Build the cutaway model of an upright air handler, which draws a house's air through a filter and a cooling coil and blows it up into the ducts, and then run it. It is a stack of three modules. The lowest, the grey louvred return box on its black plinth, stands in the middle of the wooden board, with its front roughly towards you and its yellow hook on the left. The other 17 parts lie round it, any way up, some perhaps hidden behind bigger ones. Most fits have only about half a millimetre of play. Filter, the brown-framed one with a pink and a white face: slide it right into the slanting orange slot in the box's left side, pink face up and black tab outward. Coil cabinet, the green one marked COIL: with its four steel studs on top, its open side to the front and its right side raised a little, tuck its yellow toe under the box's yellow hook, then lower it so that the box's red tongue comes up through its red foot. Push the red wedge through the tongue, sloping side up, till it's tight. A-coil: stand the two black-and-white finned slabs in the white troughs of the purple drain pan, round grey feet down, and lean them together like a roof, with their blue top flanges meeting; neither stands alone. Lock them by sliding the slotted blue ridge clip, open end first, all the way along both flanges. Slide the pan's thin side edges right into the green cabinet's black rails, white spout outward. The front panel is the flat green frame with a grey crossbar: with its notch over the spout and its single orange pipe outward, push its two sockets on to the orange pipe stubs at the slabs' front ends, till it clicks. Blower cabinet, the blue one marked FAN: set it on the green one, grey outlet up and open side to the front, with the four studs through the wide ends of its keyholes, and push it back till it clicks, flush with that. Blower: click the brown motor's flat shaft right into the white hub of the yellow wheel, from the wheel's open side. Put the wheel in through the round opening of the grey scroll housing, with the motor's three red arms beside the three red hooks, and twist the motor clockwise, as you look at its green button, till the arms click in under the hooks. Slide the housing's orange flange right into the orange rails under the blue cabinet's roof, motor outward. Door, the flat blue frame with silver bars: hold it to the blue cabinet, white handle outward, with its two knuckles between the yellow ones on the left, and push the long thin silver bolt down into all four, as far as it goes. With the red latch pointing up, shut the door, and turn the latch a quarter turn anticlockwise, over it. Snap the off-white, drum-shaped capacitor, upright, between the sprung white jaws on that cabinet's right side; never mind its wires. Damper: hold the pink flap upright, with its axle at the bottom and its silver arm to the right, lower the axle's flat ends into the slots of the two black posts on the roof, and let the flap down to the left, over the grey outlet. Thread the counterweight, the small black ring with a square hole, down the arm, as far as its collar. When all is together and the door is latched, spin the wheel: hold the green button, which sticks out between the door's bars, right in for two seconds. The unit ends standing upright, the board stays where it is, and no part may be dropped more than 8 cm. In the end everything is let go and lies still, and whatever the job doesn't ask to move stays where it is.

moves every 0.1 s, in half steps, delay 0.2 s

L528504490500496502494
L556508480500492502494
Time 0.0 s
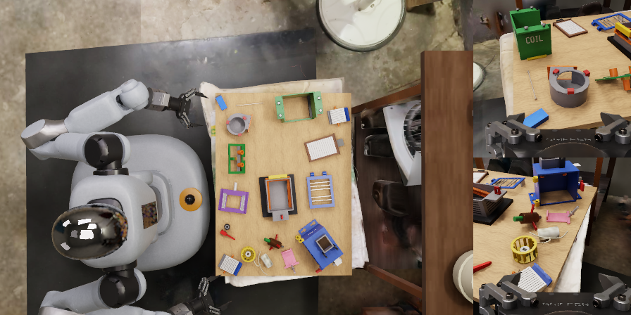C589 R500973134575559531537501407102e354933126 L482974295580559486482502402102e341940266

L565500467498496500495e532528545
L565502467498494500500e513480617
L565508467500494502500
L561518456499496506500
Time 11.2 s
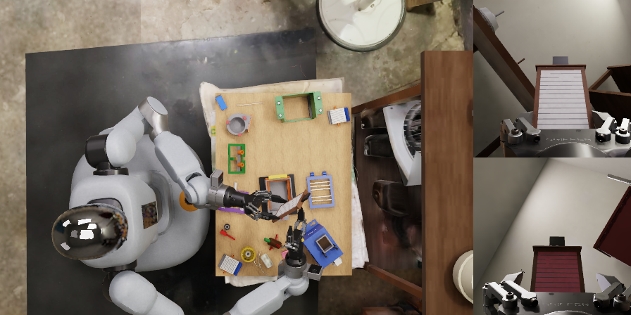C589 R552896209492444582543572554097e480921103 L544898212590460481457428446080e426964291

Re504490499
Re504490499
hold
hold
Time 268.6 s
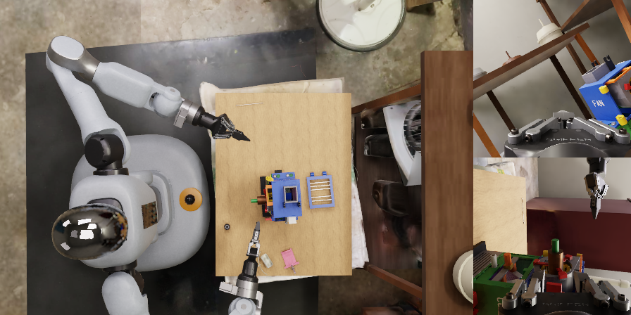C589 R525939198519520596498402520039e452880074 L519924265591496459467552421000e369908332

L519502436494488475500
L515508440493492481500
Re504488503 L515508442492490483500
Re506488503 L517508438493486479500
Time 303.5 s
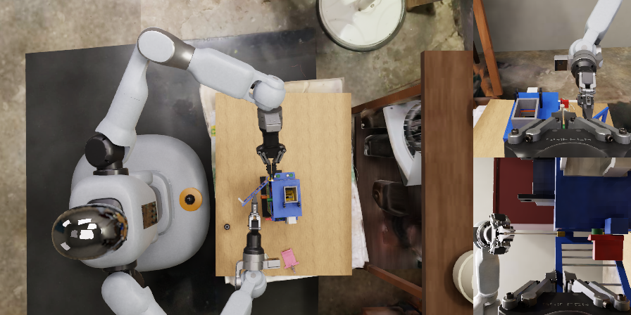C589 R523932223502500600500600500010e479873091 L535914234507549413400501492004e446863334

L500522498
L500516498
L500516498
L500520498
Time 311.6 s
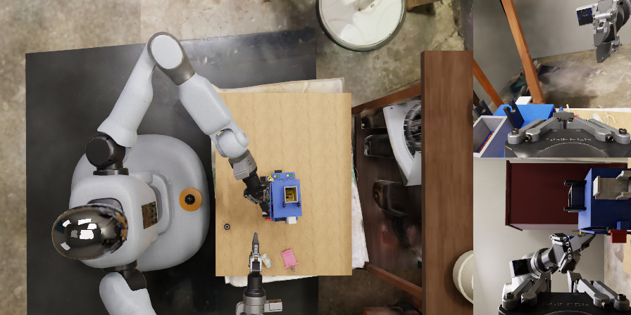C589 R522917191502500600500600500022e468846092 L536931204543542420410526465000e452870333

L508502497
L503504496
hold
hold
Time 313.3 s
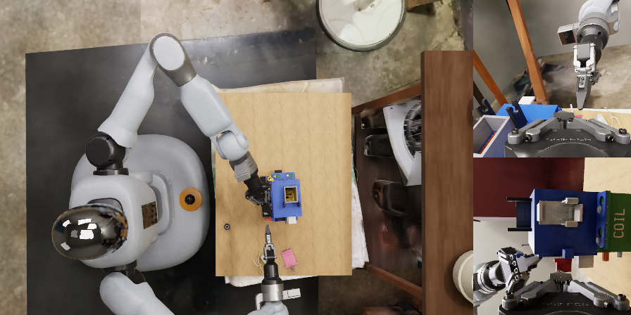C589 R534938196494521597501598479000e485849108 L537932203545543421411525463000e453870332

R497502524
R497500522
R497500522
R495504521e511496520
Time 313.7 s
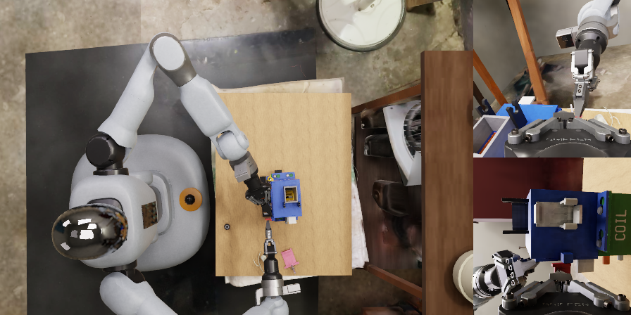C589 R534939200494522597501598478000e487849111 L537932203545543421411525463000e453870332

R495508519e511500520
R495512509
R497514504
R497514504
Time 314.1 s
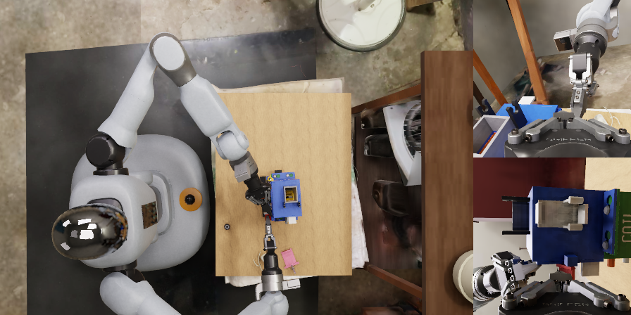C589 R534939204494522597502598478000e489848113 L537932203545543421411525463000e453870332

R499516504
R499510504
R500506502
R500506500
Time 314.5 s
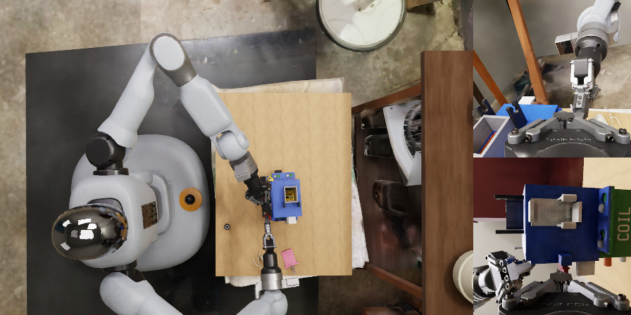C589 R533941204494521597501598479000e490849114 L537932203545543421411525463000e453870332

R500506500
R500506500
R500506500
R500506500
R498506500
R498500500
R498492500
R498494500
R498494500
R500496500
R500496500
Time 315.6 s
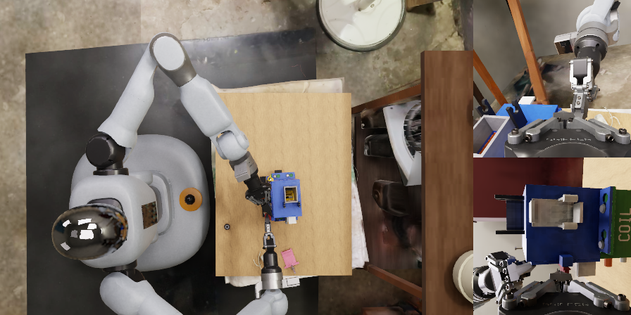C589 R533941205494522597501598478000e489849114 L537932203545543421411525463000e452870332

R500496500
R500496500
R500496500
R500496500
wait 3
R502490484 L482492512
R502480470498498498500 L464486523
R506486462494486487540 L469480520
R507494465489476478540 L481476507
R512502471489474476535 L492482503
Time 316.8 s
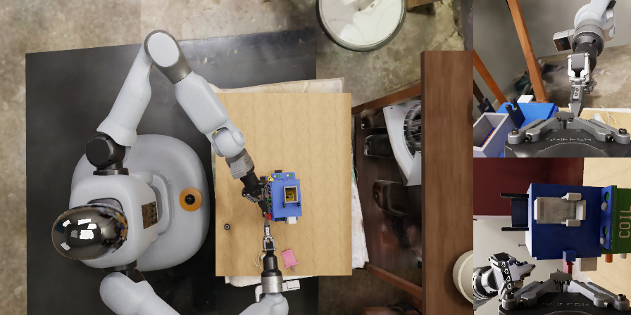C589 R532939201491523597503597477004e488848113 L533930205545542421411525463000e449870334

R509502477489472476515 L498490502
R507510477488472474500
R507512477488472474500
R507514479489470476500
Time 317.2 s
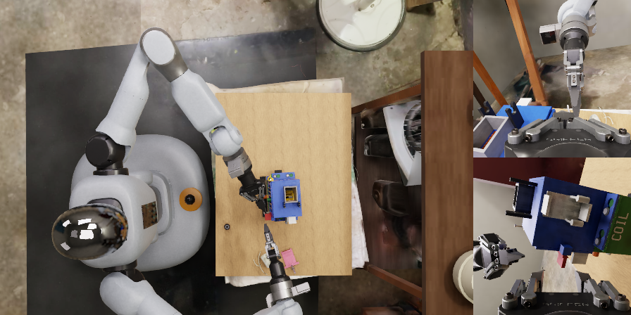C589 R533940195477534591524593472042e489847115 L532928206545543421411525463000e446869335

R507516479489470476500
R507520479489472476500
R507520479489472476500
R505522479487470476500e507506509
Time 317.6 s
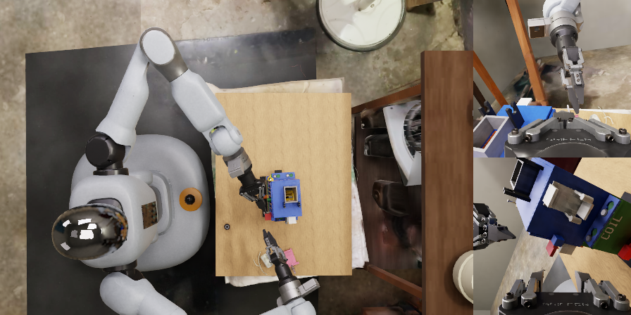C589 R533943189465546581545585472042e492847120 L532928206545543421411525463000e446869335

R505522479487470476500e506506503
R509518481491472476500
R507524479491472476500
R503526480489470476500
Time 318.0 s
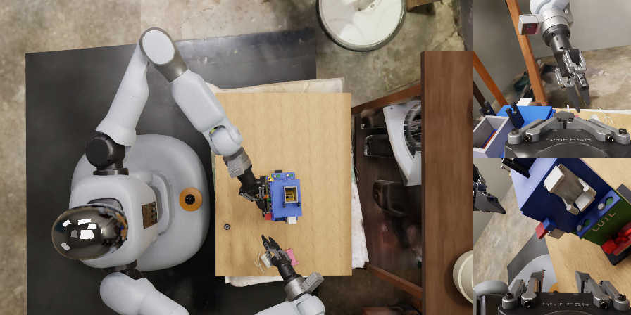C589 R533947184457560568565573477042e493847123 L532928206545543421411525463000e446869335

R503526478487470476500
R505522479489472476500e497494504
R503522476489472478500e496494497
R503520482491472478500
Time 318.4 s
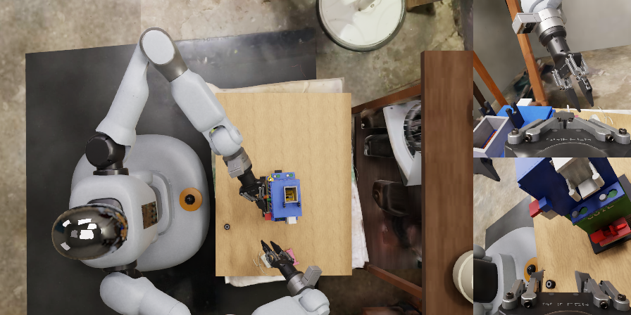C589 R533953179456572553580559487042e494846126 L532928206545543421411525463000e446869335

R505520482489470476500
R503522482489470476500
R501524478489470478500
R500528476489470478500
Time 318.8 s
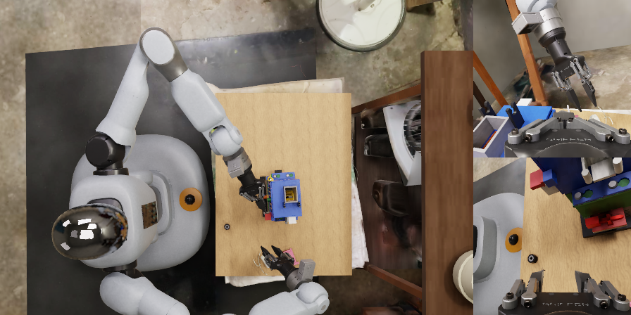C589 R534958174459583537590544500042e493843127 L532927206545543421411525463000e446869335

R499528478489470478500
R497530477489470478500
R499532478487470478500e490484501
R497534477487470478500e490486499
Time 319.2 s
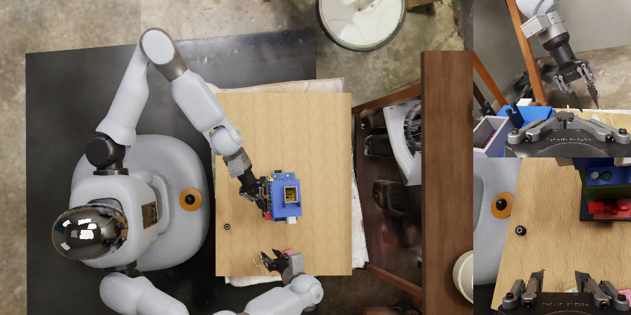C589 R535964168467592522594529518042e491839130 L532927206545543421411525463000e446869335

R498534486491472478500
R496534483491472480500
R495532481490476482500
R494524487494482487500
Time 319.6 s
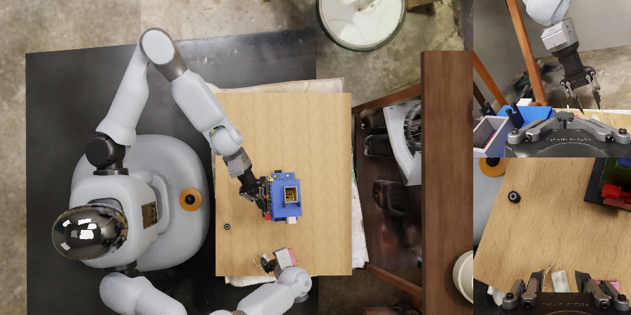C589 R536972163481598508592515535042e490836131 L532927206545543421411525463000e446869335

R496520489495486491500
R499518492495488493500
R499516494497490493500e501506490
R497514495499492496500e500506486
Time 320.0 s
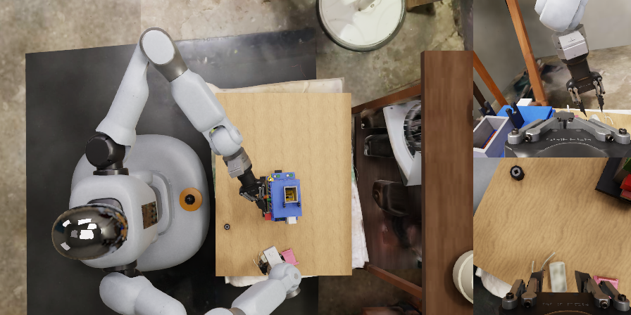C589 R535977160489599501588509546042e489834133 L532927206545543421411525463000e446869335

R496514501501494496500
R500512500499494496500
R498512498499494496500
R499514496497494495500
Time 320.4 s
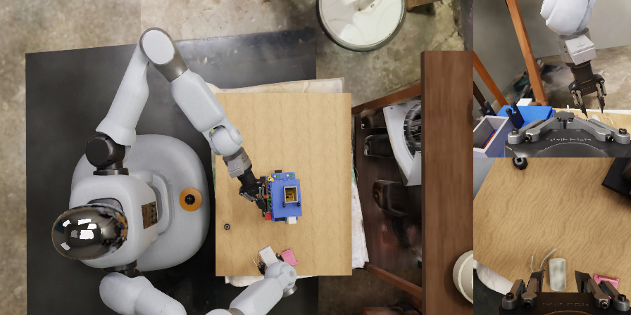C589 R535979159493600499586506550042e489834132 L532927206545543421411525463000e446869335

R496510497
R496504499
Re501504492
hold
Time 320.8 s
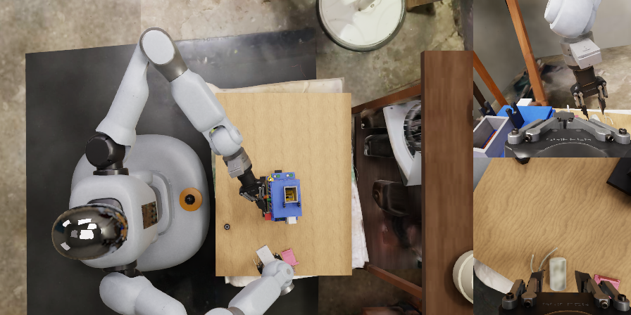C589 R535981158496600497585505553042e489834132 L532927206545543421411525463000e446869335

R499502504
R499502504
R499502504
hold
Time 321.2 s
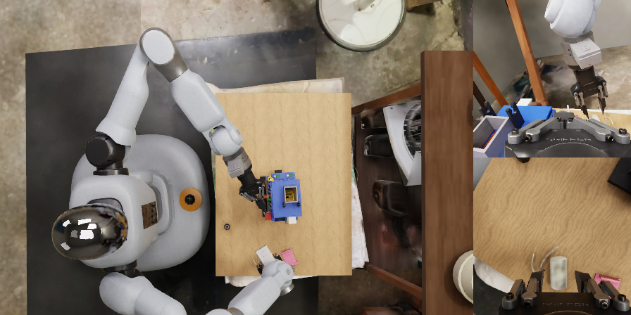C589 R535981158496600497585505553042e489835132 L532927206545543421411525463000e446869335

hold
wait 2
R500518500
R500532500
R498536500
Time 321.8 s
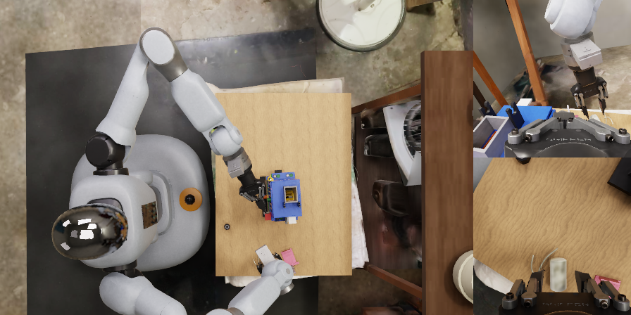C589 R535981158496600497585505553042e490835132 L532927206545543421411525463000e446869335

R498530500502498500500
R500518500e507516491
R500514500
R502514502
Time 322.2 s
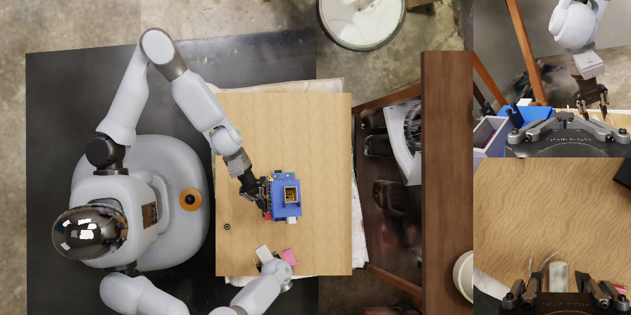C589 R535987158496600497584505554042e492839132 L532927206545543421411525463000e446869335

R500514502
R500512500
R502512500
R502512500
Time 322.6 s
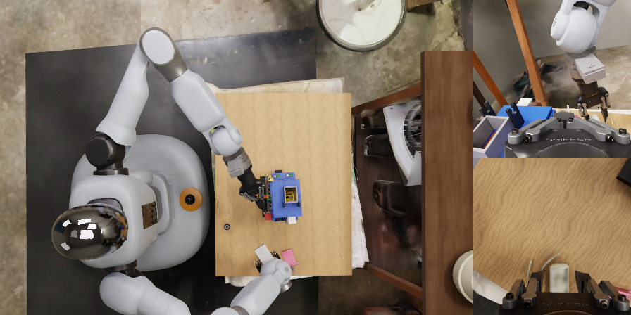C589 R534990158496600498584505554042e493841131 L532927206545543421411525463000e446869335

R502510500
R502504500500500500460
R502502502500500500460
R502500502500500500470
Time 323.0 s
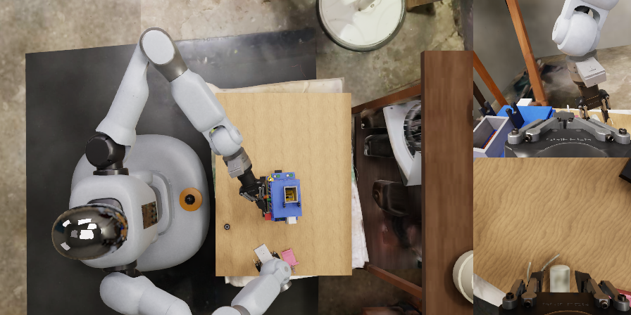C589 R534992158495600498584505553037e494843131 L532927206545543421411525463000e446869335

R500500502500500500475
R500500502500500500475
R500500502500500500475
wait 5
R502470502502500500490
R503438505504502501490
R514426514520506503490
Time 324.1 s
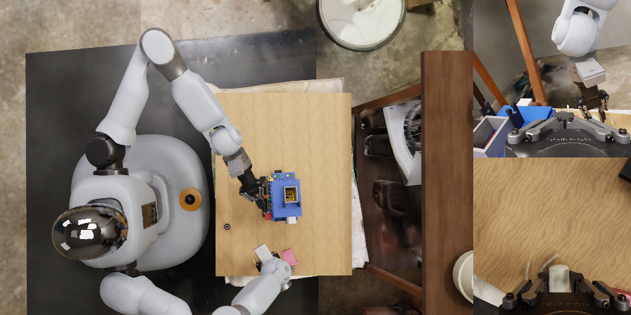C589 R534992158495600498584505553027e493842130 L532927206545543421411525463000e446869335

R519432525533510507490e467498424
R525444520535514509490e473520419
R528452526537512509490
R526456526537512509490
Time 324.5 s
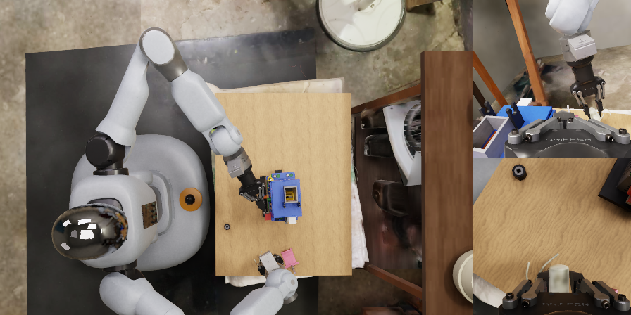C589 R535979162490599513586502550027e488839122 L532927206545543421411525463000e446869335

R523460522535514509490
R525460522535512509490
R523458522537512509490
R523460520537512509490e491552452
